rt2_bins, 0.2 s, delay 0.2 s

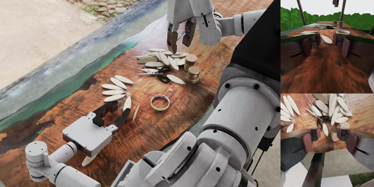R 424 -273 181, 1 0 -100, -32 -95 -1, 72. L 494 71 26, 2 -98 -21, -100 -1 -3, 59. Camera -55 689 1021, 40 -55 -74, -81 -59 0

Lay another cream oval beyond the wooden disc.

0 128 128 128 128 128 128 70 128 128 127 128 128 128 112
